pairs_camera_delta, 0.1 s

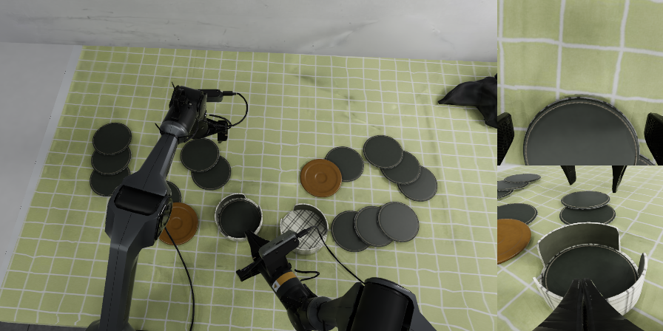R 3 163 903, -51 -59 63, 85 -47 26, 0. L -129 -72 1032, -2 29 96, 100 0 2, 98. Camera 931, 1 -43 -90

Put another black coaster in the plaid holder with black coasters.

R: position x=+7 y=+21 z=+20 rotation rx=-4.2 ry=+3.3 rz=-2.7 | L: position x=+1 y=+6 z=+15 rotation rx=-0.4 ry=+0.5 rz=-0.1 grip=+1
